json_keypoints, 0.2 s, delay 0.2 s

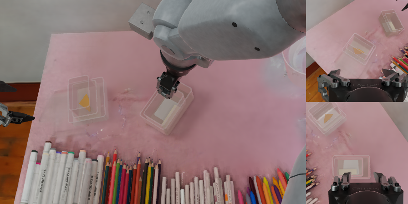R 509 -39 104, 14 22 -96, 86 -50 1, 56. L 444 284 140, 22 -41 -89, -71 -69 14, 100. Camera 145 -205 871, 37 25 -89, 10 -97 -23
{"right": {"points": [492.1, -65.7, 219.5, 475.8, -19.7, 103.5, 541.5, -58.1, 103.9]}, "left": {"points": [417.3, 332.7, 246.7, 401.1, 242.2, 148.9, 486.5, 325.0, 132.0]}}

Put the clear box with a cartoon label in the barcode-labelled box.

{"right": {"points": [458.1, -96.3, 260.3, 421.5, -38.5, 144.6, 526.1, -99.3, 144.4]}, "left": {"points": [417.3, 332.5, 246.8, 401.3, 242.2, 149.0, 486.2, 324.6, 132.1]}}
